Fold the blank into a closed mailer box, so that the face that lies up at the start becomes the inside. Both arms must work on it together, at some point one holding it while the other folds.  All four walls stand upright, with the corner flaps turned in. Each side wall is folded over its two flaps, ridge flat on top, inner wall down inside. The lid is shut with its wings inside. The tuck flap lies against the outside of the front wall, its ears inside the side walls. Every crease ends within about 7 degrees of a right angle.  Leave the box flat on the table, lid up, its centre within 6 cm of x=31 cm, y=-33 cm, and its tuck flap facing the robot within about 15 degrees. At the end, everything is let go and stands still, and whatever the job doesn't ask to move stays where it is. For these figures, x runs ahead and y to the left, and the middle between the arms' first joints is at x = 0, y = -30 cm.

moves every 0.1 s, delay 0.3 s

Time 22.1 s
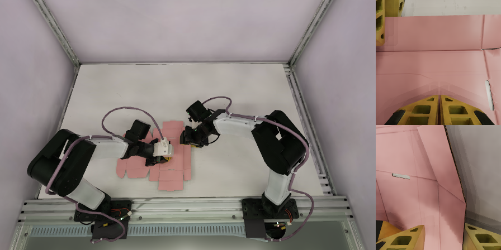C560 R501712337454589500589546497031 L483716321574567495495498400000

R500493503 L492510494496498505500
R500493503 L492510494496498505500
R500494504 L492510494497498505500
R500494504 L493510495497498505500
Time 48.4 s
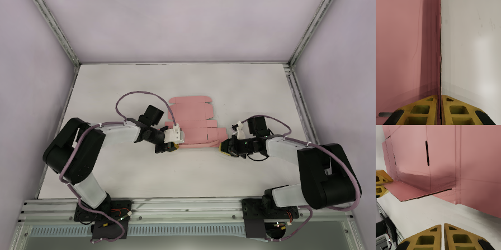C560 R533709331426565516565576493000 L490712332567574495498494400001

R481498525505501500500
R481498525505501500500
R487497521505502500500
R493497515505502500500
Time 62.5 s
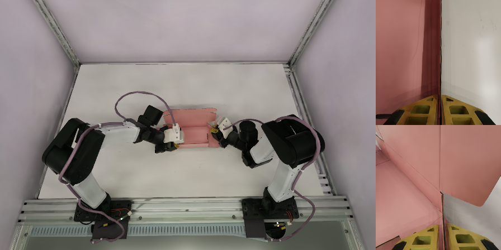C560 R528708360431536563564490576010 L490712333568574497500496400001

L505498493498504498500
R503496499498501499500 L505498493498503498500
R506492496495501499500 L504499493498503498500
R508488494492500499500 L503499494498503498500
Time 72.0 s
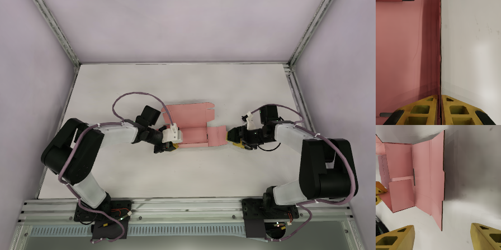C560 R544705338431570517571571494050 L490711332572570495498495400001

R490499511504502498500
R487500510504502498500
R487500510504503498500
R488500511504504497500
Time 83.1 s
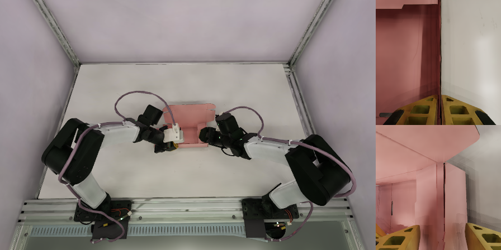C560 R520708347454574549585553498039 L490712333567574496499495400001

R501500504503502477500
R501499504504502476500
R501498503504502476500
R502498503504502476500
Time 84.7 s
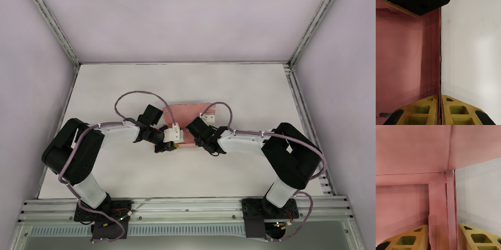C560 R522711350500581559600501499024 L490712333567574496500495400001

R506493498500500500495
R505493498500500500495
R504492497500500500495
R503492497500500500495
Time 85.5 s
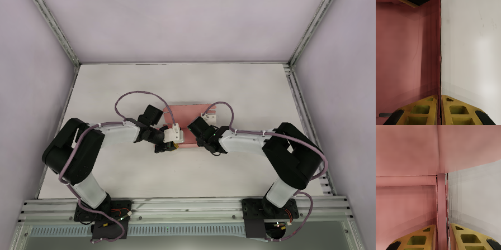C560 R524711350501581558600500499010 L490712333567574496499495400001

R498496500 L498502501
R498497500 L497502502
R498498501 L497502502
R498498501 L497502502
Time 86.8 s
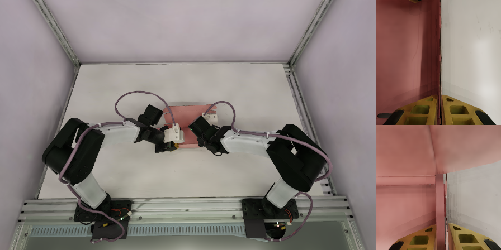C560 R525709349501581558600499499008 L491712332569573495498495400001

R498499500 L498501500
hold
hold
hold
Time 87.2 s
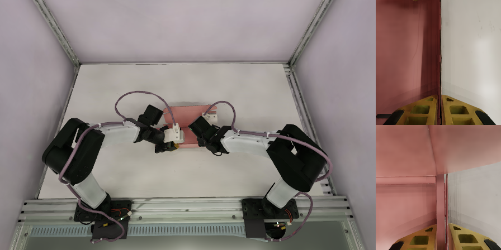C560 R525709349501581558600500499008 L491712333568573495498495400001

hold
R499500501500500500495
R499500501500500500495
R499500501500500500495
R499500501501500500495
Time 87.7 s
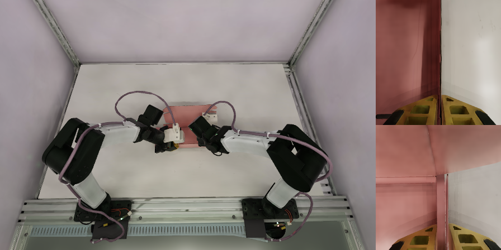C560 R525709349501581558600500499007 L490712333568573495499495400001

R499500501501500500495
R499500501501500500508
hold
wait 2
L500500499499500501520
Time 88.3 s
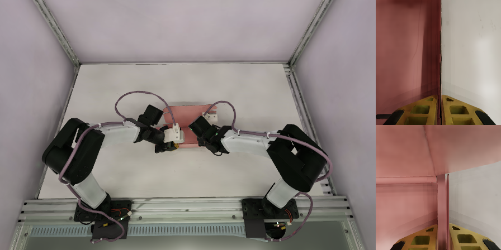C560 R525709349501581558600500499006 L490712333568573495499495400001

L500500499499500501520
L501499498499501499514
R501501499 L505495498498502496500
R502502499 L506495498498502495500
R502502499 L507495497499502495500
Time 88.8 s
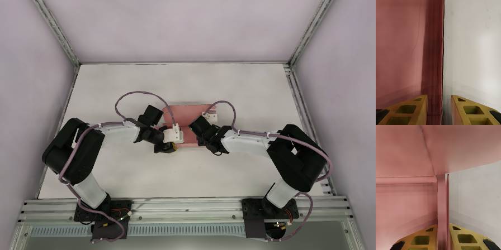C560 R525709350500581559600501499006 L488713333564577498501496400019

R502502499 L504487497499503495500
R502502499 L501480498499502496500
R502501499 L497473499500502497500
R503501499 L496467502501501497500
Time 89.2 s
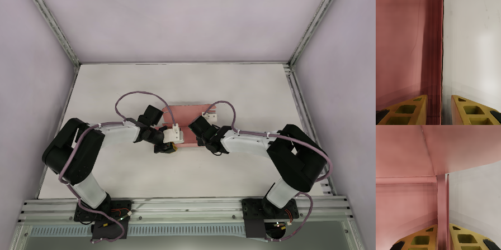C560 R524709350500581559600501499006 L489713333565576496500495400020

R503501500 L494465503502501497500
R503502500 L493468502
R502501499 L492478498495496497500
R502501499 L492486495490490496500
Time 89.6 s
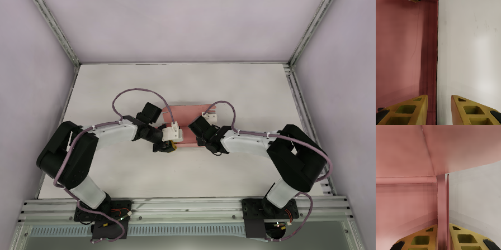C560 R524709350500581559600501499006 L488707332566575495500494400020

R502501500 L492492494485484495500
R502501500 L492494492483480494500
R502501499 L491498490481479494500
R502501500 L491498491481478493500
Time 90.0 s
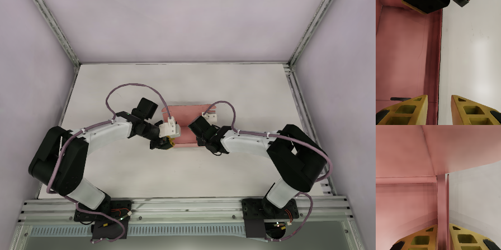C560 R524709350500581559600501499006 L487701332568573496505490401020

R502501499 L493496495482477492500
R502501499 L494495497483477492500
R502502499 L495495498484477492500
R502502499 L495496499484477492500
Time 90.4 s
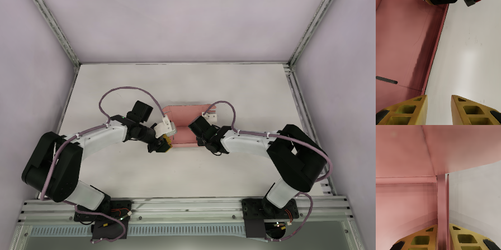C560 R524709350500581559600501499006 L485700328571571497524471407020

R502502499 L495497499484477492500
R501502499 L495498499484477492500
R501501499 L495498500484477492500
L495498500485477492500
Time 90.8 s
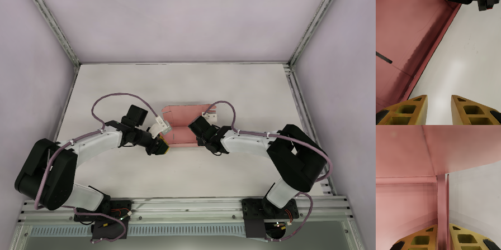C560 R524709350500581559600501499006 L483699326574567501544452424020

L495499501485477492500
L495499501485477492500
L495500502485476492480
L495500502485476492480
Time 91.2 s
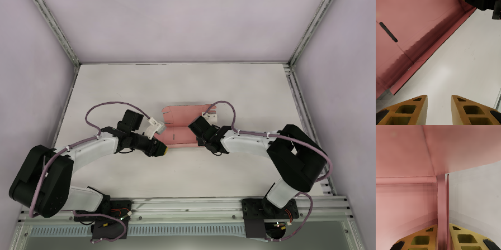C560 R525709350500581559600500499006 L482699324576565506557439445020

L495500503486476492494
L495500504486476492500
L496499506491482494500
L495499507491482495500
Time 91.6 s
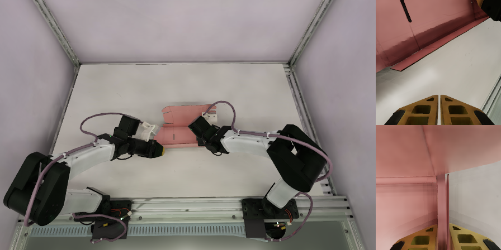C560 R525709350500581559600500499006 L482700323577563512563428472000

L494500507491481495500
L494500506494484496500
L495500507498489498500
L496499510502493499500
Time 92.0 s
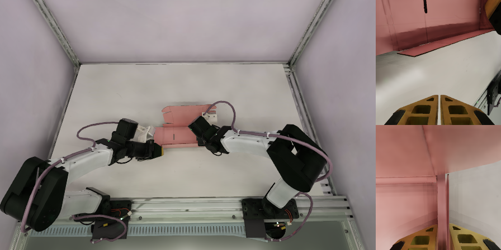C560 R525709350500581559600500499007 L481700323578561516562422494000

L497499510504495500500
L496500510505496500500
L496500509505496501500
L497500507504497501500
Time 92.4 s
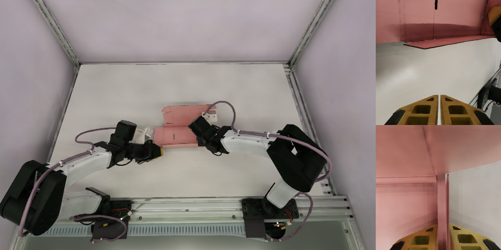C560 R525709350500581559600500499007 L481699322578560517561421502000

L498499505503498501500
L499499503
hold
hold
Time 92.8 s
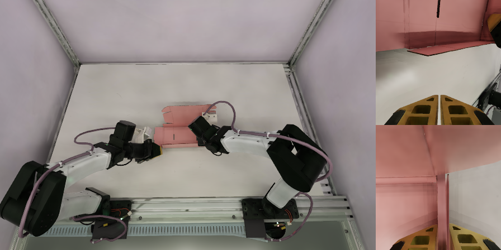C560 R525709350500581559600500499007 L481699325577560522561421502000

hold
hold
L502507504
L505514508
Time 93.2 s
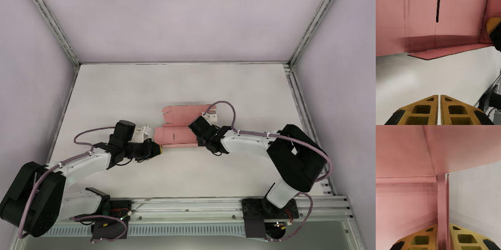C560 R525709350500581559600500499007 L480699325577560523561421501000

L506520514
L506522517499501500500
L505513522
L506503528502502499500
L511494533504503498500
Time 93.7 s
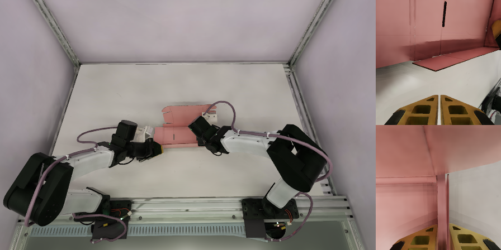C560 R525709350500581559600500499007 L481705327576561522562422503000

L515492534505504497500
L520495526503504498500
R497502498498498501500 L524494525503504497500
R495503497497497501500 L528492525504503497500
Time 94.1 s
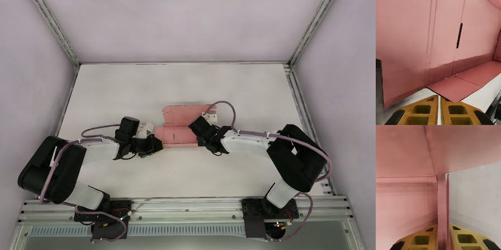C560 R525708350502580560600500497007 L482707335575562522563422505000

R493504495496496501500 L531492526505503497500
R491504494496495502500 L526491523505502497500
R492504494496495502500 L519489522507501497500
R492504494496495502500 L514487522508500497500
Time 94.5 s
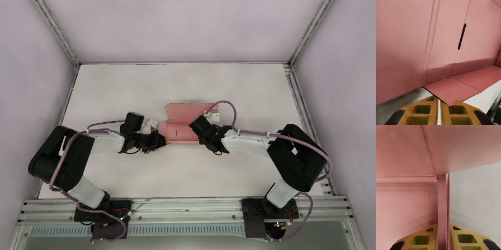C560 R527708351505579562600499493007 L486709338575563519563423506000

R492503494496495502500 L514488522508500498500
R492503494496495501500 L502487526508500498500
R492503494497495501500 L491486530508500498500
R493504494497495501500 L481485533509501498500
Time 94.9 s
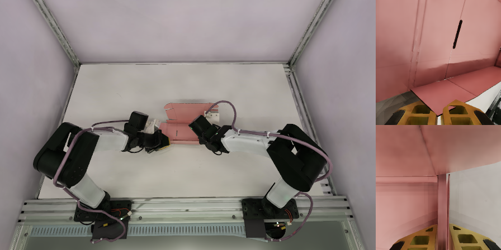C560 R527708351505579561600499494007 L487709338576563518563423507000

R495505494497496500508 L473486535509501498500
R499505493497496499500 L471490539508500500500
R502507491496496497500 L471493543508500502500
R509503499500502497500 L484498538504503502500
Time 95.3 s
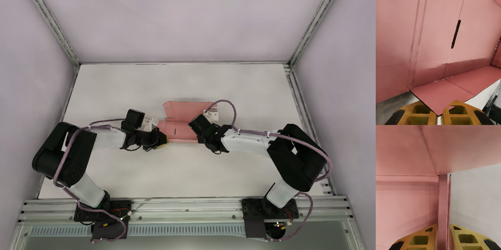C560 R524707353501578562600503495008 L483706340578560517560420506000

R515500506503507497500 L496507527499506501500
R515499507504507497500 L505509525496506500500
R513499507504507497500 L508508526496506499500
R513499507504506497500 L520506517496505499500
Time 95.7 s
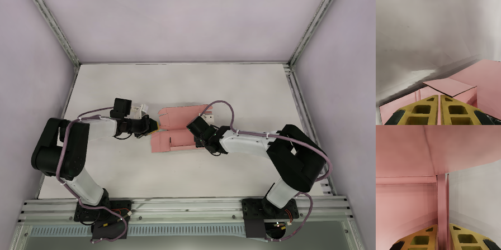C560 R521709348495583556600503505007 L475704357576559528562421501000

R510498506503506498500 L529506507496505498500
R507499504502504499500 L527507490495504498500
R503499503 L522507482496503499500
L513506480497502499500
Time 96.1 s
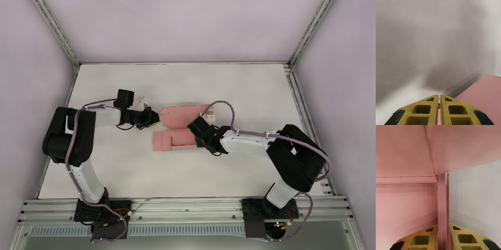C560 R523709348498582557600501502007 L476705365576560527562422500000

L508506475497501500500
L512498477
L517493480
L521493484
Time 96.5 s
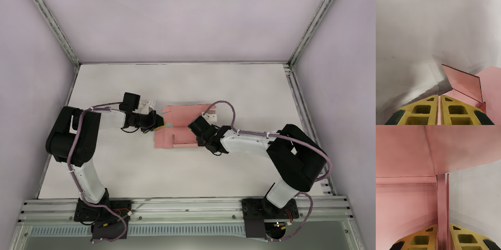C560 R525709349501581558600500499007 L480708358576561522562421503000

L523496486
L524497488
L525496488
L518495493
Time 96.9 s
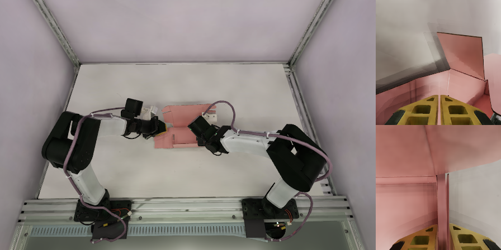C560 R525709349501581558600500499007 L485707353576561522562421502000

L511495497
L506496500
L505497499
L494490495501501501500
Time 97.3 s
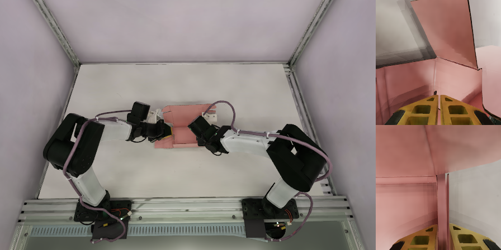C560 R525709349501581558600500499007 L489707350577561522562421502000

L484484491
R499499500500500502500 L473480487500501503500
R500499500500500505500 L466483484498502505500
R500499499500500504500 L476494483496503505500
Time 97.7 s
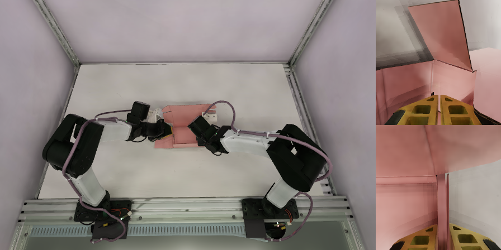C560 R525709349501581558600500499007 L489704350577560524561421501000

R498497500501499506500 L479501478495505504500
R493492501502499508500 L481503476494505504500
R493490502502499509500 L478501477495504503500
R492488503502499508500 L486499481496505501500
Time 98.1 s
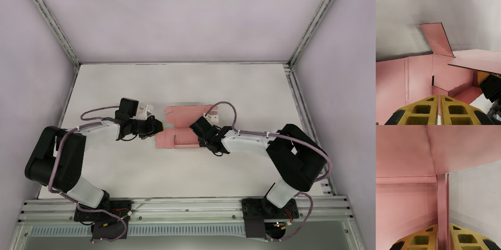C560 R527711349502582557600499498007 L481698350574561528564423500000

R491486503503499509500 L489500481496505501540
R491485503503498509500 L491502481495505500540
R491485503504498509500 L491501481495505500535
R492487504503499508500 L492500483496505499511
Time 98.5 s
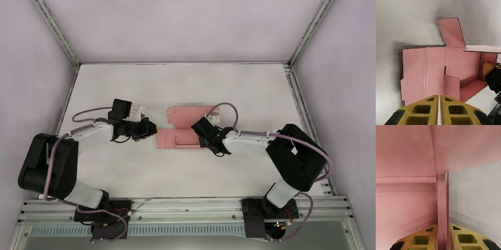C560 R527712348500583556600501498007 L475698347571564527567426501007

R494492503502499505500 L494500483496505499506
R497498501500499503500 L494500483496505499500
L494500483496504499500
L496500484496504499500
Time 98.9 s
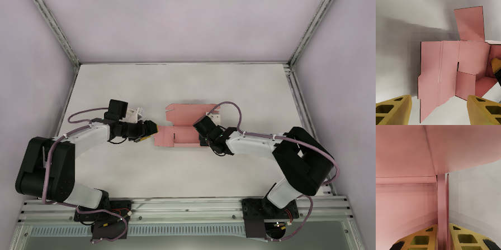C560 R525709349494581558600509499007 L471698345570566527568427501049

L499500485496504498500
L501501487496504498500
L502501488496504498500
L502501489496504498500
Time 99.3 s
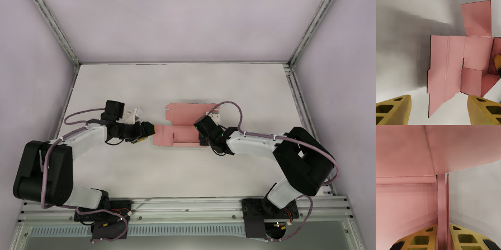C560 R524709349492581558599511499007 L469697343570567526569428500049

L502500489496504498500
L502500491497503498500
L501499494498502498500
L501499498
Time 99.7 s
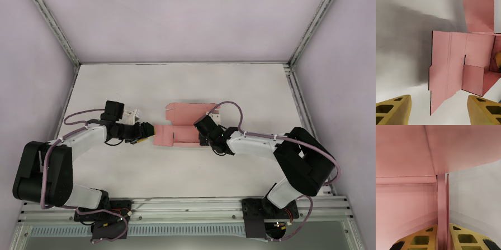C560 R524708349492581558599511499007 L469698342570567525569428500049

hold
hold
hold
hold
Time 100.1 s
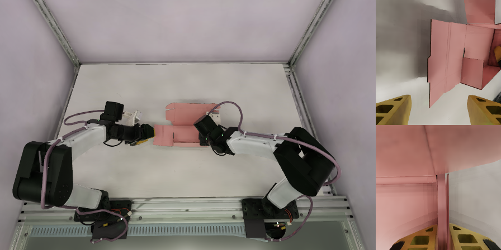C560 R525708349492581558599511499007 L469697340572566521568426501049

L502498516499504500460
L503496530497509500460
L504495533497509500469
L504496534497511499490
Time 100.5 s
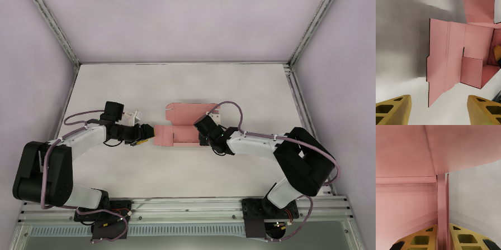C560 R525708349492581558599511499007 L469697340572566521568426500031

L505497530495514499500
L504501525494512500500
L505502526494513500500
L507503524492514500500
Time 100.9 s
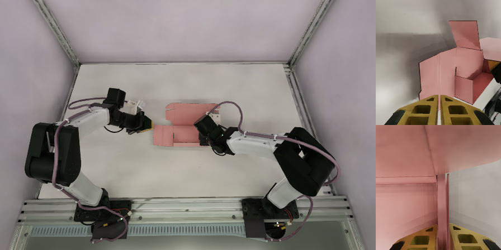C560 R525708349492581558599511499007 L470695351574566514567426495000

L507504521493512500500
L510509521492512499500
L514511517490514500500
L515512517491512500500
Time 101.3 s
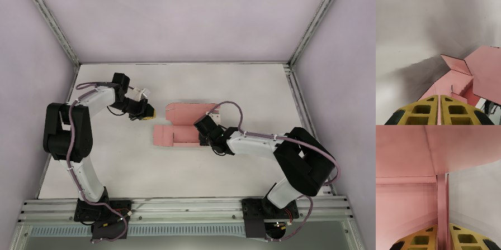C560 R525708349492581558599511499007 L472693366575566504566426486000

L523516509490513500500
L533517500488515500500
L532514498490513500500
L536516485489514500500
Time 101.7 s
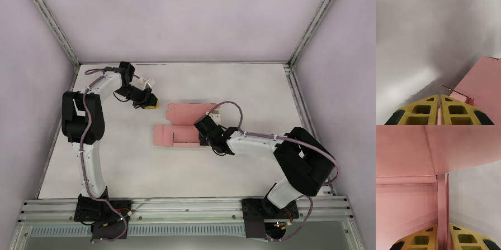C560 R525708349492581558599511499007 L473694374575566496564426482000

L536516473488514500500
L531514477490512500500
L522514481491508500500
L510512486492504501500
